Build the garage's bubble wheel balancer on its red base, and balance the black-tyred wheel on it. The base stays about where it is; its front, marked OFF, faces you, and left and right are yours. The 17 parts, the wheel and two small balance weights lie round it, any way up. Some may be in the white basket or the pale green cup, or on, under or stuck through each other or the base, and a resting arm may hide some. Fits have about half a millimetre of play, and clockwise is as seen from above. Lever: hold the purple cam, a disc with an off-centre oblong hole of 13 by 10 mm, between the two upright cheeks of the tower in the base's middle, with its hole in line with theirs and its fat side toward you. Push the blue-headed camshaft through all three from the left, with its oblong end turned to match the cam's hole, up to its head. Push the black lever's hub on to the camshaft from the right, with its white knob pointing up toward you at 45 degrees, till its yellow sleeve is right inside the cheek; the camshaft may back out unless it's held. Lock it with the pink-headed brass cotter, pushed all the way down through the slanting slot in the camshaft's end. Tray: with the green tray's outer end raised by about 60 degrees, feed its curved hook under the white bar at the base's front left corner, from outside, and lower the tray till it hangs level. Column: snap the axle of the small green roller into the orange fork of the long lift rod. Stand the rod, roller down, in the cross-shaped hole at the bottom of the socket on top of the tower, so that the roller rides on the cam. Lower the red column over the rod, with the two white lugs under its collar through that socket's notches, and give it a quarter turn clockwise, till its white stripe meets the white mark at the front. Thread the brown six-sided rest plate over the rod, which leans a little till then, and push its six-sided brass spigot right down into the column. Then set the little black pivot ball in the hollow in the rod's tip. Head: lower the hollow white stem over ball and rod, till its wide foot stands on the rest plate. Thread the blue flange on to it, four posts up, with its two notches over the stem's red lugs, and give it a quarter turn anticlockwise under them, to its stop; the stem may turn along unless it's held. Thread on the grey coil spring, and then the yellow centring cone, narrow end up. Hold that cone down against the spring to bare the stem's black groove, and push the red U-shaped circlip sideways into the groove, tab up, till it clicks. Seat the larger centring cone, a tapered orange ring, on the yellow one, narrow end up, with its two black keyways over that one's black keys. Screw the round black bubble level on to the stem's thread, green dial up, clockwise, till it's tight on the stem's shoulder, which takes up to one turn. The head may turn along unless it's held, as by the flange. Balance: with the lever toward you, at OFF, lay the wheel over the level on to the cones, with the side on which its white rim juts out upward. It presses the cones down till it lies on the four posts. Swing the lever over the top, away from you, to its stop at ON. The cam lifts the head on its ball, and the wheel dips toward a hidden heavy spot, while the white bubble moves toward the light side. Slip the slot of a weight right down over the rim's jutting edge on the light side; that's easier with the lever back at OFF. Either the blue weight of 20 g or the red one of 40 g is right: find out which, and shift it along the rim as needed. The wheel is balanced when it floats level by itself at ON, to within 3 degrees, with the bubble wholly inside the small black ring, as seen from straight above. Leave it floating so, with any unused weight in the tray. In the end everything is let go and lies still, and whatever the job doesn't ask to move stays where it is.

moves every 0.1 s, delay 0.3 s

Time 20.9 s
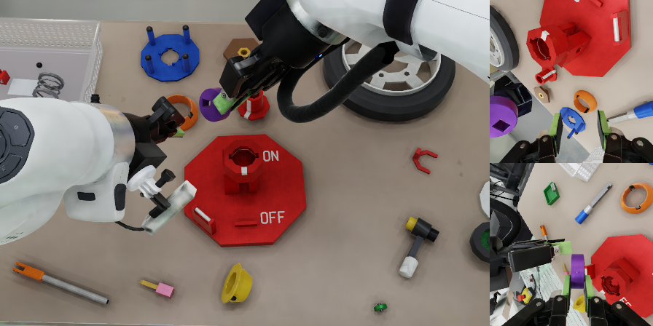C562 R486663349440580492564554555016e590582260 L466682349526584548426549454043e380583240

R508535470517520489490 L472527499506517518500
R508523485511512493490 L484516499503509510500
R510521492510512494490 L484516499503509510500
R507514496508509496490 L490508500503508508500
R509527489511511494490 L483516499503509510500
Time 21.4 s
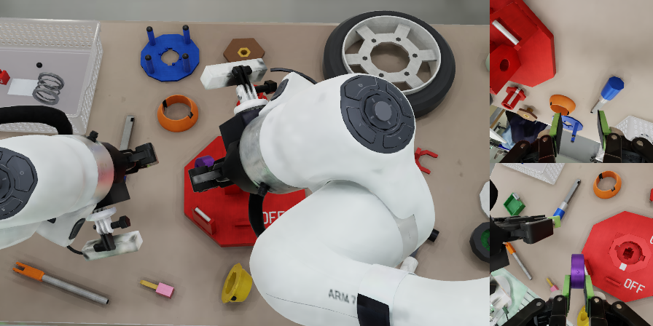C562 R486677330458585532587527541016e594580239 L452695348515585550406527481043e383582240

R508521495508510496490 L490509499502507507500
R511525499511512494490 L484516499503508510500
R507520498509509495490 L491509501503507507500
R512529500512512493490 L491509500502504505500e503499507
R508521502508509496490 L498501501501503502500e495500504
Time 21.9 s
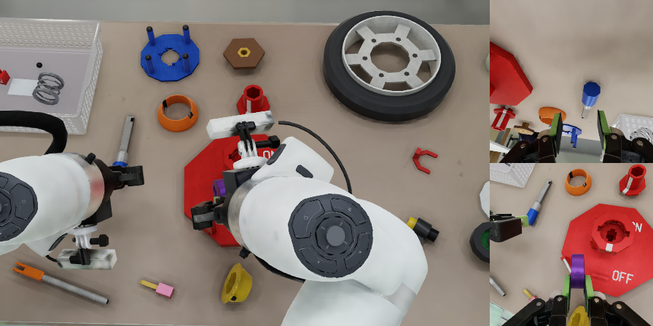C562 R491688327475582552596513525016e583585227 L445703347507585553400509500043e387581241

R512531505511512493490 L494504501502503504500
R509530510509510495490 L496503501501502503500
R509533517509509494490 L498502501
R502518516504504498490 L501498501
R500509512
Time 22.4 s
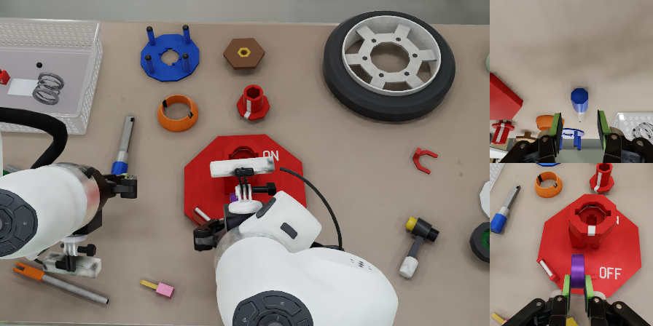C562 R496701328494573568600501509016e569593216 L442705347505584554400503505043e389581242

R500503505
R502504501
R502503500
R502503500
R502503500
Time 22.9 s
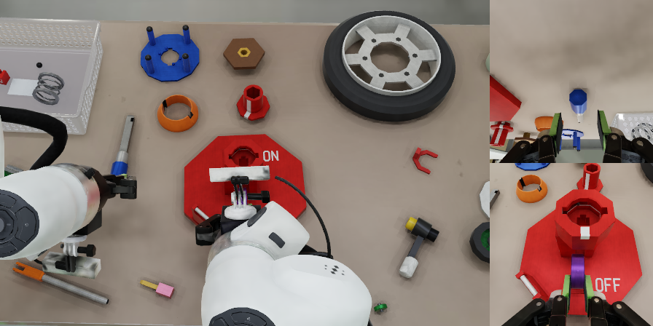C562 R496705333497571570600499505016e559600213 L443705347505584554400503505043e389581242

R502503501
R502502501
hold
hold
hold
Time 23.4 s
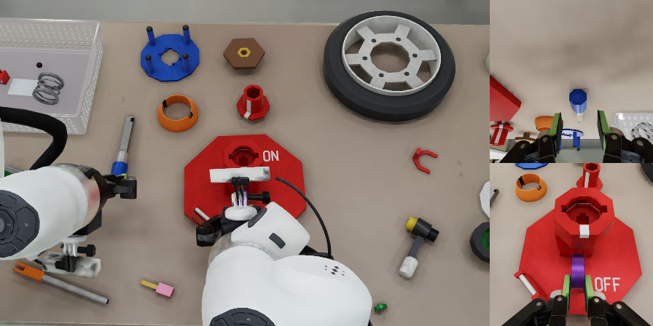C562 R496705333497571570600499505016e558600214 L443705347505584554400503505043e389581242

hold
R501499501
R501498503
R500498505
R500499507
R499500507
R499501506
R498500505
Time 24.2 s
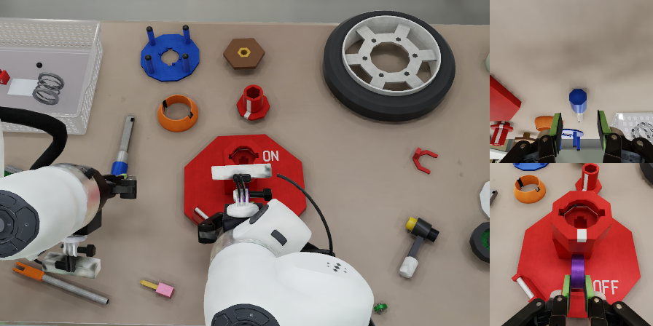C562 R497705335497571570600499505016e558600214 L442705347505584554400503505043e389581242

R498500504
R498500502
hold
hold
hold
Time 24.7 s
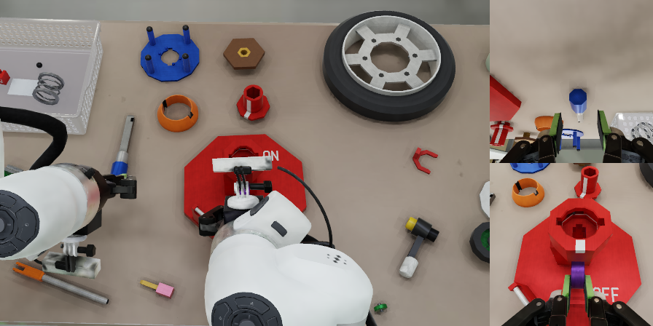C562 R497705337498571570600499505016e557600216 L442705347505584554400503505043e389581242

hold
hold
R498499500
R498499500
R498499500
R498499500
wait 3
R498499502
R498499505
R498499510
R497499514
R497499513
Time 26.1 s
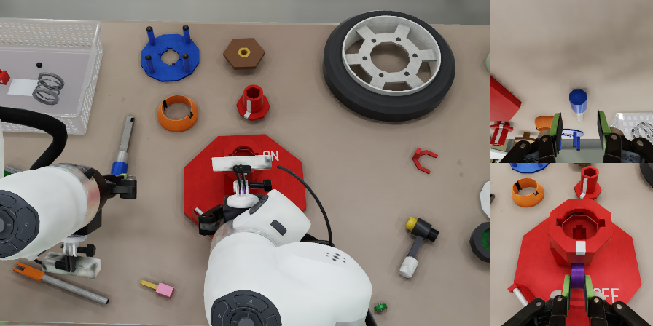C562 R496705338498571570600499505017e556600217 L442705347505584554400503505043e389581242

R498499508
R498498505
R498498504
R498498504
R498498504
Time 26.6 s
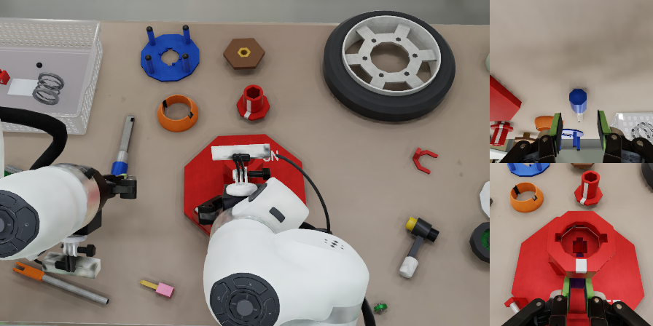C562 R496706341498572570600498505017e554600220 L442705347505584554400503505043e390581243

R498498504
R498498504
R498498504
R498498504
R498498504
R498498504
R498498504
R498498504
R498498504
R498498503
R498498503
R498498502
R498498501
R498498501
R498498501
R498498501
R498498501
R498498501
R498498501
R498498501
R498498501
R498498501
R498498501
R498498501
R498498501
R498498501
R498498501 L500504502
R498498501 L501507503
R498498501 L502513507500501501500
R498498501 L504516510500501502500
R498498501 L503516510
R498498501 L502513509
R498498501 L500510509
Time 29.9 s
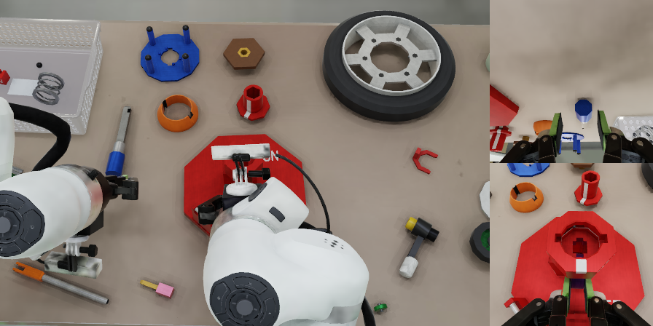C562 R496706341498572570600498505017e554600220 L443709349504584554400501506043e392581248

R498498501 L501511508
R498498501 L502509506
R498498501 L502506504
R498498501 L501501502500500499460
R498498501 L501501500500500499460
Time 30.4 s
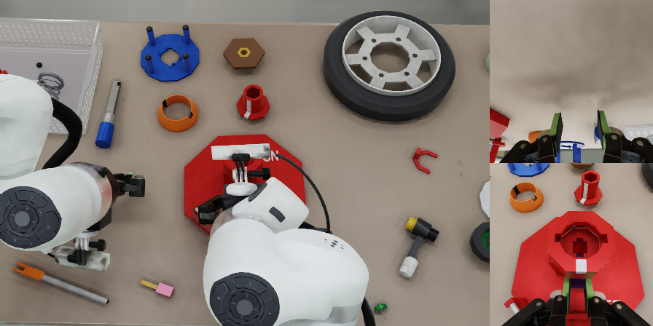C562 R496706341498572570600498505017e554600220 L443715353504584554400501506043e397581258

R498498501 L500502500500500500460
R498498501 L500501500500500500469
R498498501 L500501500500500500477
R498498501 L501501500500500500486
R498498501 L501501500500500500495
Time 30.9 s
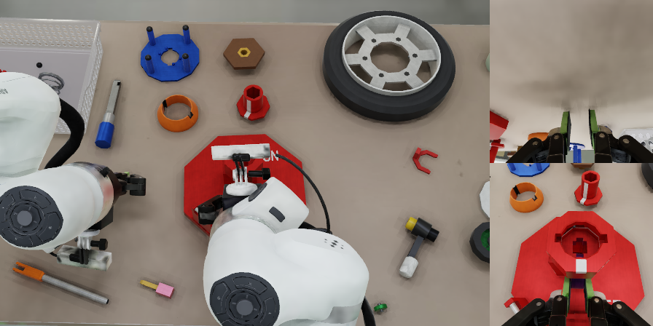C562 R496706341498572570600498505017e554600220 L443715353504584554400501506013e397581259

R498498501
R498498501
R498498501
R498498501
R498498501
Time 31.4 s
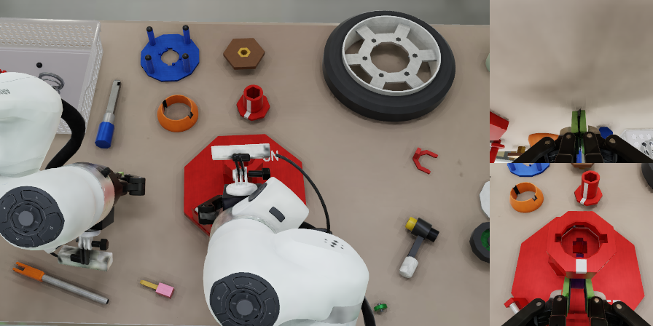C562 R496706341498572570600498505017e554600220 L443716353504584554400501506000e397581260

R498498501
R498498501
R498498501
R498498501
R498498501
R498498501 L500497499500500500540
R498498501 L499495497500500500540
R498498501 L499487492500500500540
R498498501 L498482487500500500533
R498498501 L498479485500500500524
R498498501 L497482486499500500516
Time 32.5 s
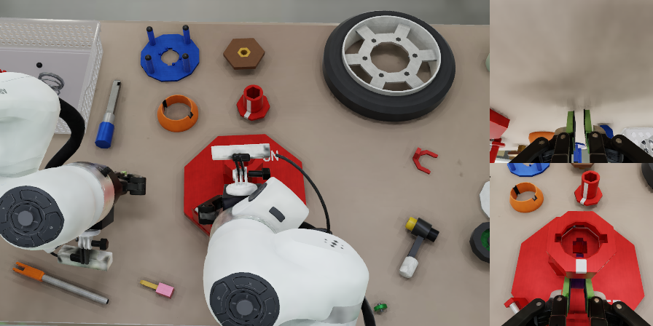C562 R496706341498572570600498505017e554600220 L444714352504584554400501506019e396581256

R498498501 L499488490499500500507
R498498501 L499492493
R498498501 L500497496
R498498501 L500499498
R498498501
